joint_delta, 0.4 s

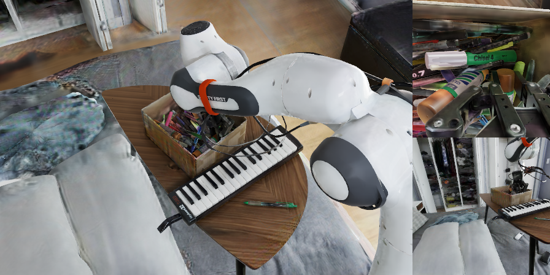R joints 12 16 -9 -102 -2 110 -95, 585 24 69, -17 -9 -98, -97 -19 18, 24. Camera -15 459 973, 52 -35 -78, -55 -84 1

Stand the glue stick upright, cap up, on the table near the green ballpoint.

R504467502567488396504476
